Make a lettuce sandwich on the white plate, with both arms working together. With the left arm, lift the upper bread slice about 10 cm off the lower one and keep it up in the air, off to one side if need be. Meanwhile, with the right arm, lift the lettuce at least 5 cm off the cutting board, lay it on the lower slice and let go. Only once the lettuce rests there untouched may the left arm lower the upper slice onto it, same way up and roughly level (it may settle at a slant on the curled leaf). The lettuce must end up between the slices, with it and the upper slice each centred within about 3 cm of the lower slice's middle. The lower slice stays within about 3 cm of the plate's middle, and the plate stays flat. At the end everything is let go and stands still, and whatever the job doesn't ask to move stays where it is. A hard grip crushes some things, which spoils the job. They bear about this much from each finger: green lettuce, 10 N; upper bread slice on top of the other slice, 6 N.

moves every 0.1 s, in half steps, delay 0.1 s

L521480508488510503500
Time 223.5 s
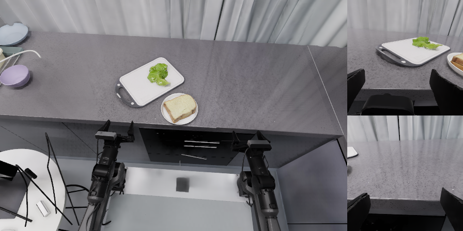C561 R582692336499521598600503501100 L446688348515518597599501485100

L539460517478520504500
L560438528470528506500
L573420535472530506500
L577428540474530506500
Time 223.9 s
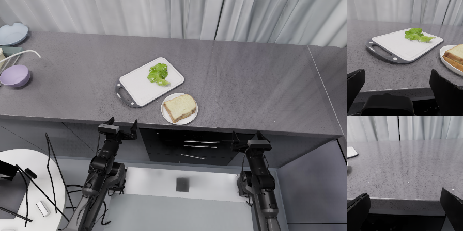C561 R582692336499521598600503501100 L453684351525535590596502472100

L577440542475528508500
L565454535480522506500
L567460535482520505500
L575464536482520505500
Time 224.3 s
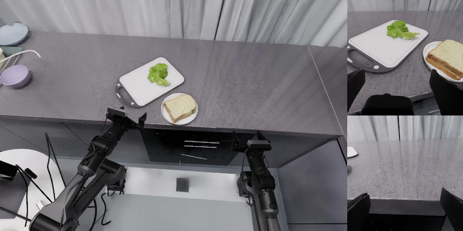C561 R582692336499521598600503501100 L462679357534548581592502460100

L575466534484520503500
L577470534484520505500
L581476532485520507500
L586478530485520507500
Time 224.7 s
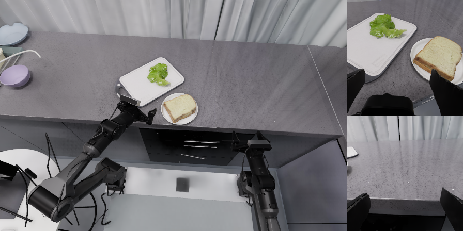C561 R582692336499521598600503501100 L476678363540561569586502449100

L588482527486518505500
L588488523486518507500
L582486520488518505500
L557482512492512503500
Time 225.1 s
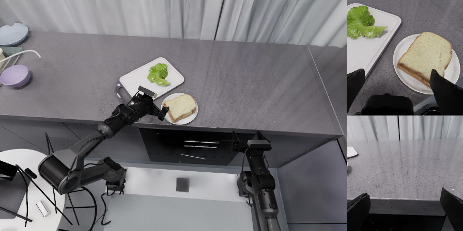C561 R582692336499521598600503501100 L488681368542570558581501441100

L549482506496510502500
L546480501496510500500
L544478501498508498500
L536476501498506498500
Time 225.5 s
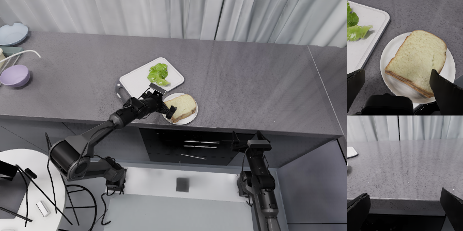C561 R582692336499521598600503501100 L497684370542576550576501436100

L530474500500506498500
L524472498
L522468496502504496500
L522468496502504496500
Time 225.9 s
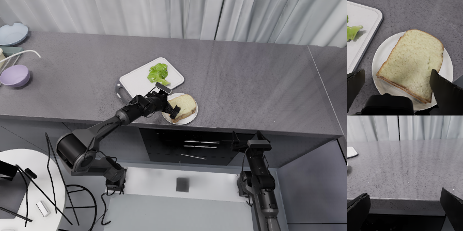C561 R582692336499521598600503501100 L501686370541578547575501433100

L522466498502504496500
L520466496502504496500
L516464495502504496500
L510462493504502494500
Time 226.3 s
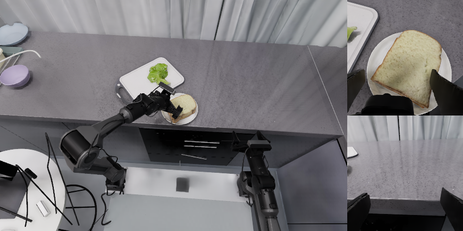C561 R582692336499521598600503501100 L503687371541579546574501432100

L508460493504502494500
L506460494504502494500
L506460494504500494500
L505460492503500492500
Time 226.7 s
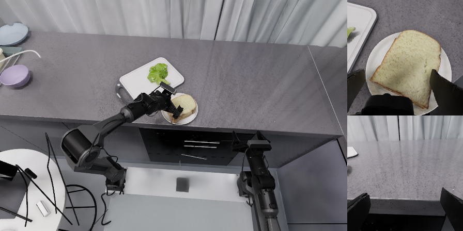C561 R582692336499521598600503501100 L503687371541579545573501432100

L504464494503500492500
L502474496504500494500
L502484498
L500494498
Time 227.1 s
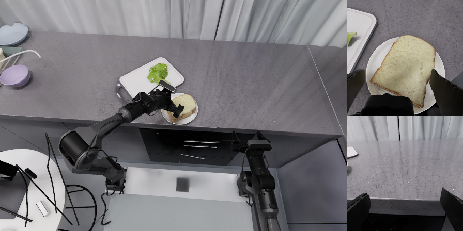C561 R582692336499521598600503501100 L504683370543578546573500432100

hold
hold
hold
hold
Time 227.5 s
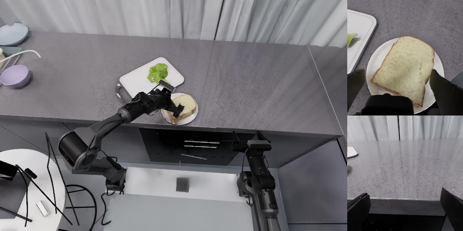C561 R582692336499521598600503501100 L504682370544577546573500432100

L525502516498502504482
L549504534496506506482
L568508547495506508490
L547512535495506508500
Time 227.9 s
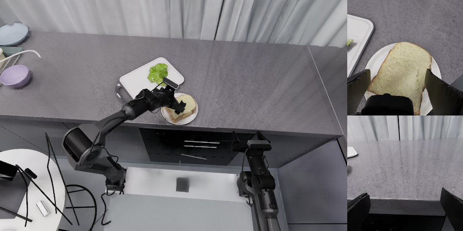C561 R582692336499521598600503501100 L509682373544578545572500431083

L549512532495506508481
L553508538495506510481
L568506545495508510490
L546506531497506508500
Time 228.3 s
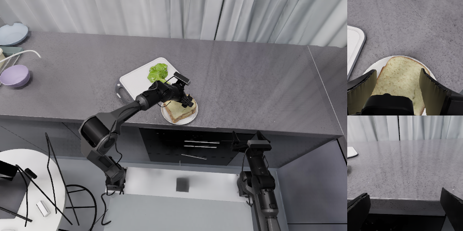C561 R582692336499521598600503501100 L519683380542581541570500428065

L542508531498504506492
L545506537498504506492
L545502539498504504495
L534512531
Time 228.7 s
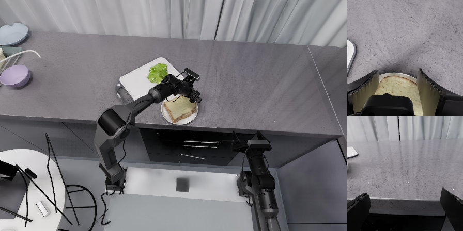C561 R582692336499521598600503501100 L528686387540583538568501427057

L522518524
L515514517
L509510509
L504504504
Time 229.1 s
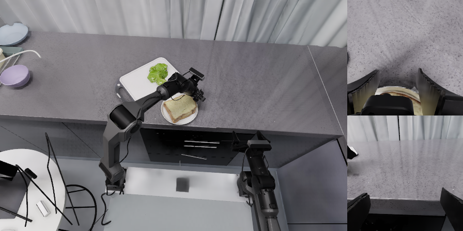C561 R582692336499521598600503501100 L532692391538585536567502426057

L502500502506500496500
L498504500
L498504498
L496504498
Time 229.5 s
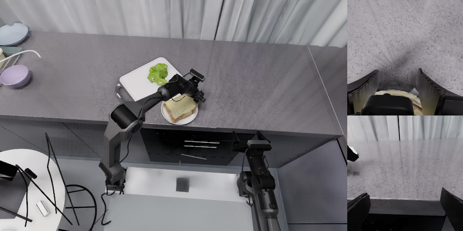C561 R582692336499521598600503501100 L532694391539585537567502426057

L496506498
L496504498
hold
L498494498
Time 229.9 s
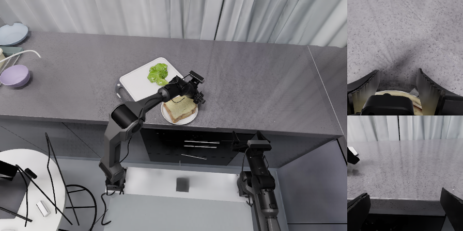C561 R582692336499521598600503501100 L532697391539585537567502426057

L498490498
L498490498
L496490498
L496488498
L496488498
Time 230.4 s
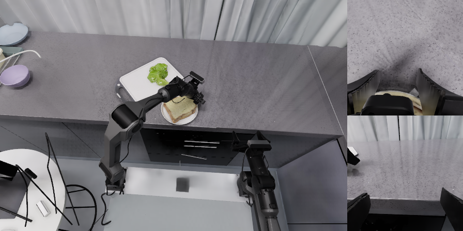C561 R582692336499521598600503501100 L532698391538585537567502426057

L498486500
L498488500
L498492500
L498494502
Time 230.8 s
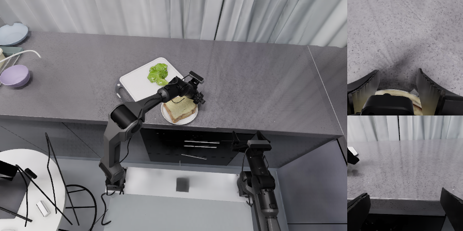C561 R582692336499521598600503501100 L532696391539584537568501426057

L500498500
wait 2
L491504493
L485506485
L478506480
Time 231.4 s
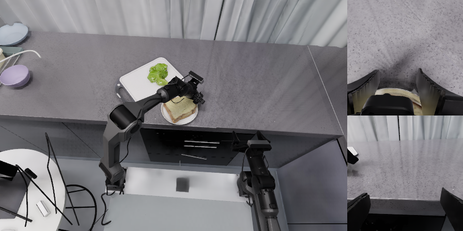C561 R582692336499521598600503501100 L531696390539584537568501426057

L476504478
L476502476
L476502476
L476504476
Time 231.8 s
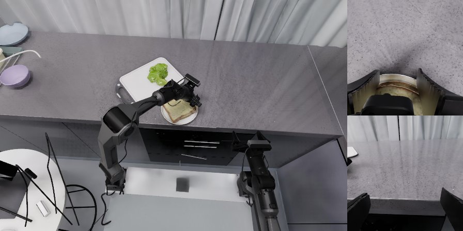C561 R582692336499521598600503501100 L527696386540584538568501426057

L476506476
L476508476
L478510476
L478512476
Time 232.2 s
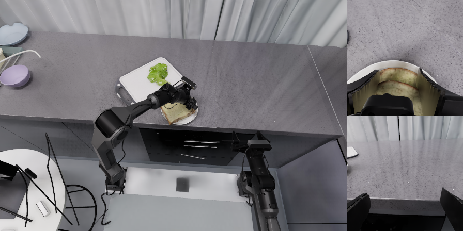C561 R582692336499521598600503501100 L523695382540583538568501426057

L478512476
L476512476
L476512476
L478512476
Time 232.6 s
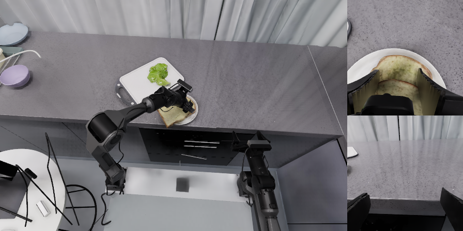C561 R582692336499521598600503501100 L519695378540583539568501426057

L478514476
L480514479
L483514483
L489508487
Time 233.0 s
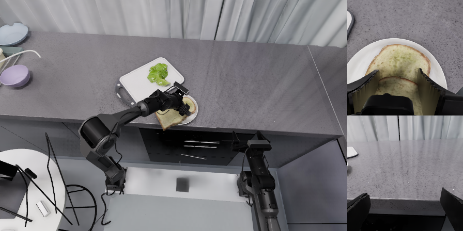C561 R582692336499521598600503501100 L515694374541583539568501426057

L491502491
L496486494
L496474494496502504500
L485466493505510508500
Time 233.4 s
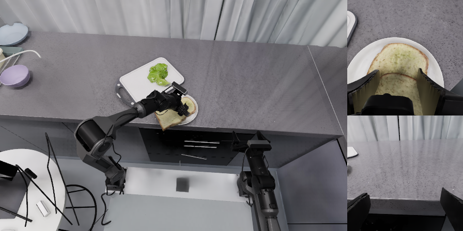C561 R582692336499521598600503501100 L514691372541582540568502426057

L477462490517518509500
L469478488527526512508
L465496487529528514508
L465508489533530516509
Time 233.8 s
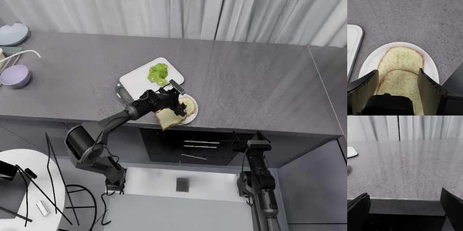C561 R582692336499521598600503501100 L510682369545578544558513419064

L467510492535530515505
L469508492537528515507
L469506492537526515505
L471504492537526515507
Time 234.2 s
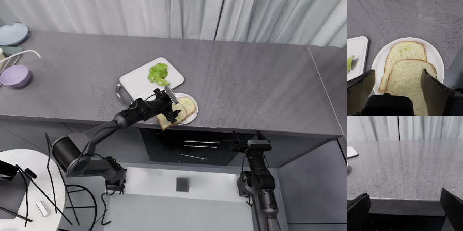C561 R582692336499521598600503501100 L503681365548570552543533416072

L473504492537526517505
L475504490537526517507
L475506488535524517505
L477506488535522517508
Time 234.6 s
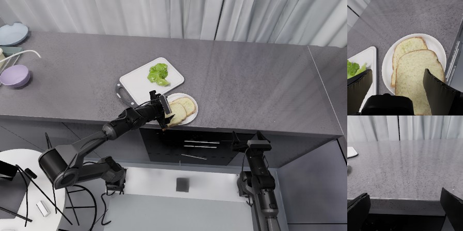C561 R582692336499521598600503501100 L498679361552561559525555421080

L479506488535520517506
L481506485535520517507
L481504485536520519505
L483506483538520521507
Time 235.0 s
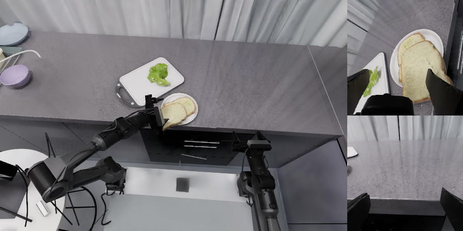C561 R582692336499521598600503501100 L492677356555552565511573432089

L483506483538520521505
L485508481538520523506
L486508479538520523505
L492520479538520523505
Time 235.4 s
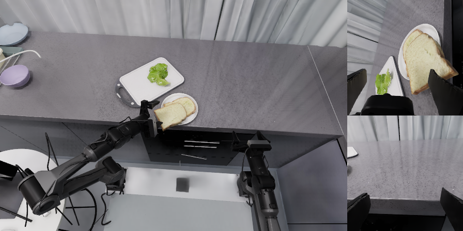C561 R582692336499521598600503501100 L488676351558543569499585448096

L496530480534520522500
L505530490523516518500
L510530495517512515500
L514530501511510511500
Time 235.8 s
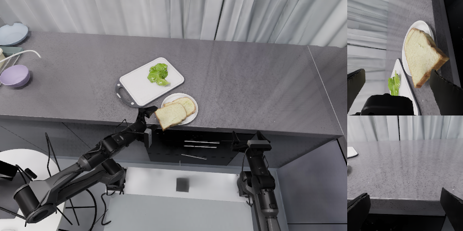C561 R582692336499521598600503501100 L484678347561534571486594468099

L514532501509508509500
L514532503507508510500
L514532503507506508500
L514530501507506508500
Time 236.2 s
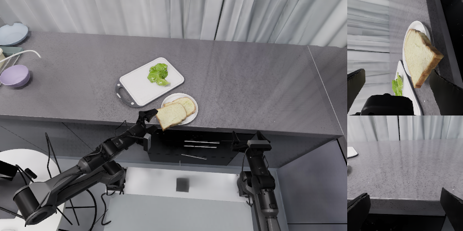C561 R582692336499521598600503501100 L485681345563531571482595475099

L512530501507506508500
L512524505503504508500
L511520507
L511516509494500502500
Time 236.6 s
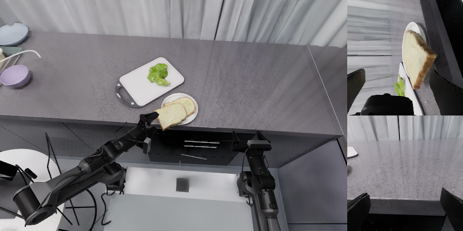C561 R582692336499521598600503501100 L485683344565528571478596481099

L511516509492498503500
L511516509492498501500
L511516509492500501500
L511516507494500502500
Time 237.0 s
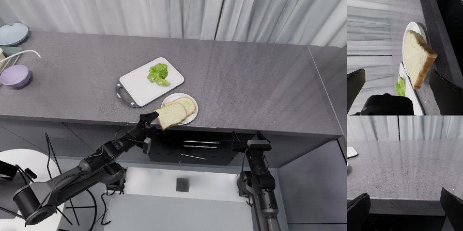C561 R582692336499521598600503501100 L485683345565529571479596480099

L508514505494500502500
L504508504
L502504502
hold
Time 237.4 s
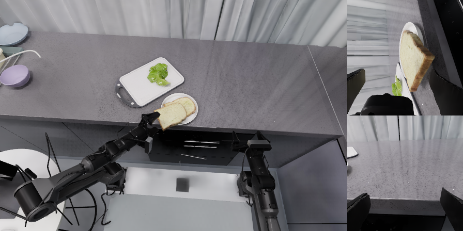C561 R582692336499521598600503501100 L486685345564531570478595478099

hold
hold
L504510504
L507522508
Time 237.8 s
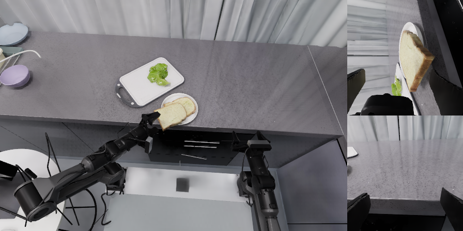C561 R582692336499521598600503501100 L486685345564531570478595478099

L509532509
L507536510
L511526517
L518514521
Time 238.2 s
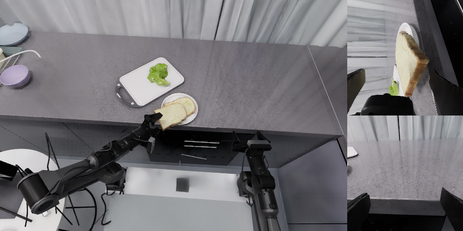C561 R582692336499521598600503501100 L488689347565531569478595478099

L522506524
L524498526
L526490528
L528486528
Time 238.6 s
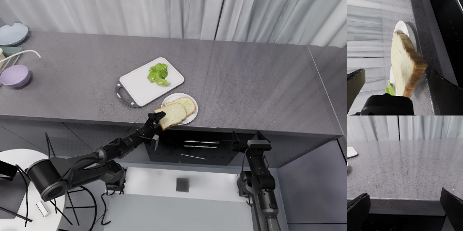C561 R582692336499521598600503501100 L492693351564534569476594476099

L524486524
L520486521
L509486511504498498477
L502486504504498498477
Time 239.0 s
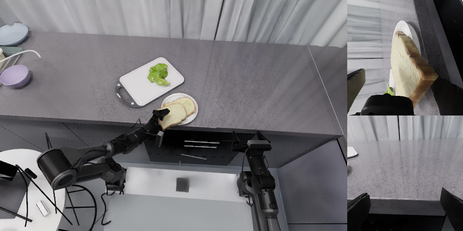C561 R582692336499521598600503501100 L495693354564535569476594475094

L498482504506498498463
L498484500504500496474
L498484498504500496462
L498484498504500496474
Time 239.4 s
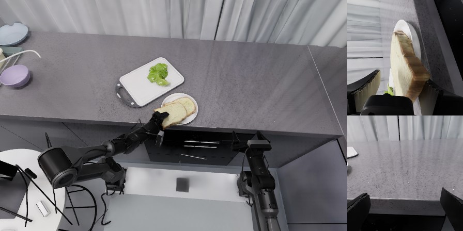C561 R582692336499521598600503501100 L495693354563535569476594475048

L498484498504500498471
L498484498504502498482
L498486496504502496491
L498486498
